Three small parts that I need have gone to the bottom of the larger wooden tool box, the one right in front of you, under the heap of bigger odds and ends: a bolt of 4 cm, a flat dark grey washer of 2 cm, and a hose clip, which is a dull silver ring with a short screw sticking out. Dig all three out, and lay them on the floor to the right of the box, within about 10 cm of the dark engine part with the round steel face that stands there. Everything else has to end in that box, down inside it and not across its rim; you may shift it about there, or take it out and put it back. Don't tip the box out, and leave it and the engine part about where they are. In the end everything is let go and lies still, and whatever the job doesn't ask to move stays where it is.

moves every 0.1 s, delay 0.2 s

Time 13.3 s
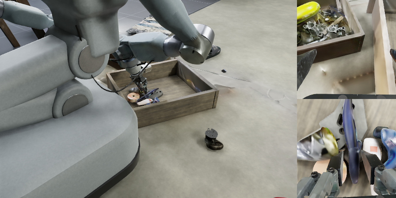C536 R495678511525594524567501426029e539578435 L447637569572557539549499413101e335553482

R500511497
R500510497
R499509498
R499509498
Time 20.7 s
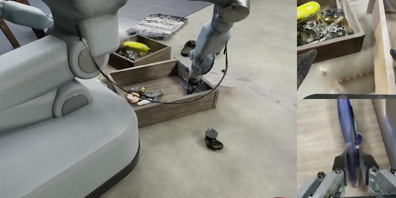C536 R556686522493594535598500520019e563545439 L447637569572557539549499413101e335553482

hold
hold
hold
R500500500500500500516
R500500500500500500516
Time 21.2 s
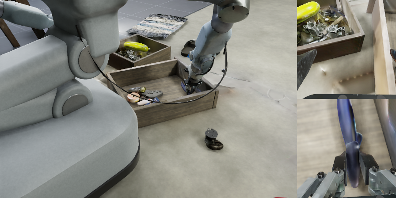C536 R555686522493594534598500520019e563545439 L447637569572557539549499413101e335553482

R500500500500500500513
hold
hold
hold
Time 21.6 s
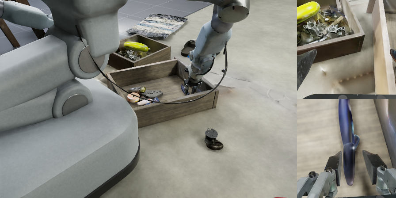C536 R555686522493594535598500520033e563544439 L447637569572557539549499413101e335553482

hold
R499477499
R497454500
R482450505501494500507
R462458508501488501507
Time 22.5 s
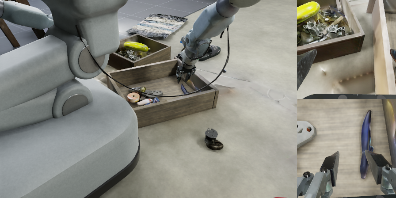C536 R542667523488594533594500534044e568533436 L447637569572557539549499413101e335553482

R477495502500493500508
R471494501500491499508
R461492503500489500505
R476495501500493500500e498490517
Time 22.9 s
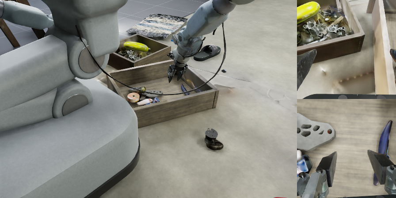C536 R531665524484594531589500545051e568531440 L447637569572557539549499413101e335553482

R477495501500493500507e497489519
R473494501500490499507
R463493502500489500505
R476495500499493500500
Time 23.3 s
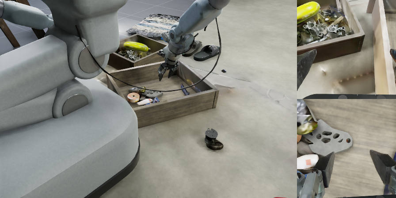C536 R519663525481594529583500556058e566529446 L447637569572557539549499413101e335553482

R477495500500493500508
R472494501500491500508
R465493501500490501505e491491525
R477495501500493500500e492490521
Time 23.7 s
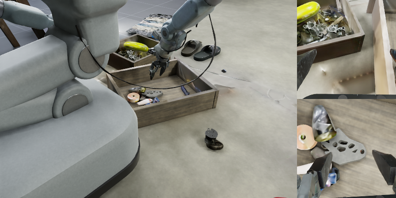C536 R506661525477594526574500567067e564527453 L447637569572557539549499413101e335553482

R484496500500494499508
R483497500500494499508
R482496500500494500505
R486497500500496500500
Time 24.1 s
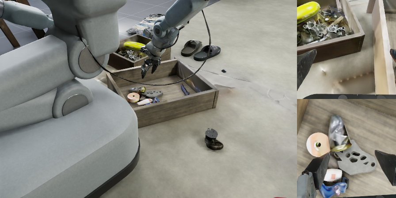C536 R496659526474594524567500574074e561525460 L447637569572557539549499413101e335553482

R490498501500497500500
R491498501500497500500
R493498501
R494497501500498500500
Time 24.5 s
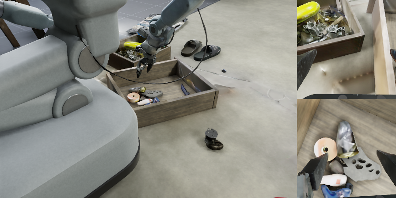C536 R491658526472594522563500577075e560525463 L447637569572557539549499413101e335553482

R492497501500497500500
R492497502
R495498501
R498498501
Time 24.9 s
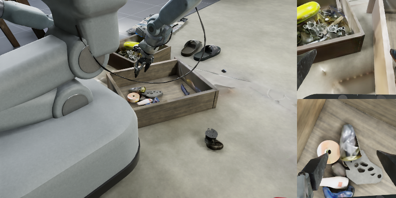C536 R489658526472594521561501579075e559525464 L447637569572557539549499413101e335553482

hold
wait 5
R500515500500497500500
R501530500500495500500
R502533496499497499500
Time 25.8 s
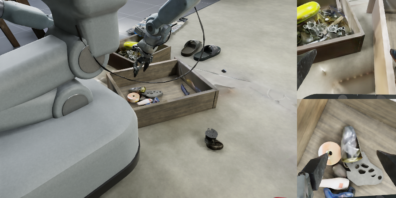C536 R488658526472594521560500580075e558526465 L447637569572557539549499413101e335553482

R503534496499497499492e493527499
R501536498500496500492e492532496
R500528498499498501494
R500523499
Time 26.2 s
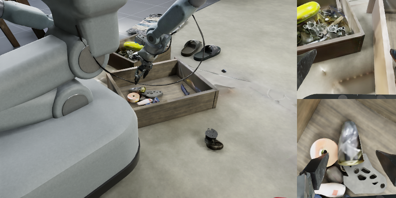C536 R488672526471594519554500584069e554534467 L447637569572557539549499413101e335553482

R501524500
R501521496e496523490
R501514497e499520488
R499506499500502501461
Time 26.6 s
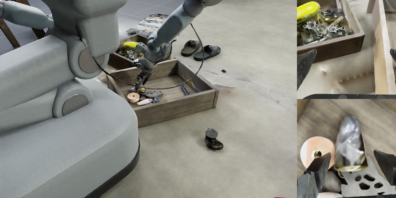C536 R488680526471594518553500585067e552541467 L447637569572557539549499413101e335553482

R499502500500501500461
R501501499500500500472
R501501499500500500476
R501501499500500500476
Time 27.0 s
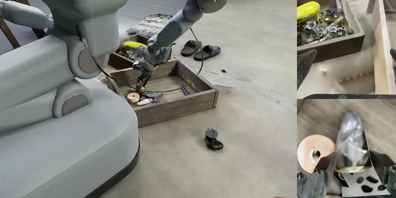C536 R488681526471594519554500584053e552545464 L447637569572557539549499413101e335553482

R501502498500500500476
R501486499
R502470499
R509461509502504501490
R515462515503507503490
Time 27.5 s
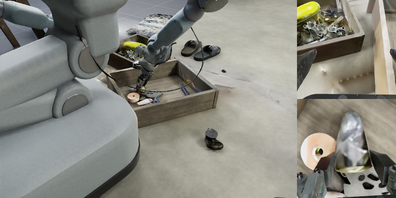C536 R489679525471594518554501584053e553543463 L447637569572557539549499413101e335553482

R524467518504510503490e518488475
R529470521504512504490e516491474
R518483513503507503490
R505493506
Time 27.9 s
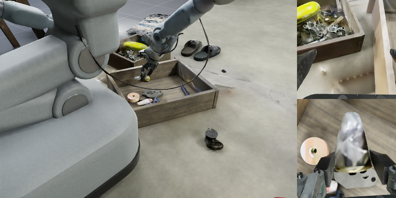C536 R498664531470592526566500575053e560536456 L447637569572557539549499413101e335553482

R497498501
R498499501
hold
hold
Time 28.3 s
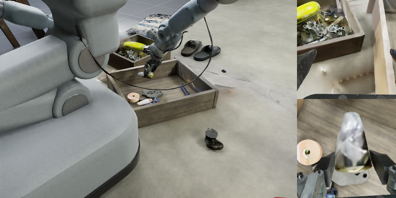C536 R500662533469591528567499575053e562535453 L447637569572557539549499413101e335553482

hold
R512501508501504501490
R525503516502507502490
R534505519502508502490
R534505519502508502490
R534505519502509502490
R534505518502509502490
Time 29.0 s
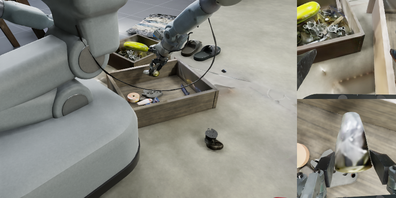C536 R510663540469589534573500568053e562537452 L447637569572557539549499413101e335553482

R533507518503509502490
R533510518503509502490
R532511516502509502490
R523521512501506501490e491523500
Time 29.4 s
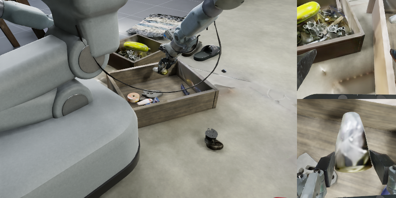C536 R522665548470586541581500559053e561541451 L447637569572557539549499413101e335553482

R513527507e487526503
R507529502
R506516502
R505513501
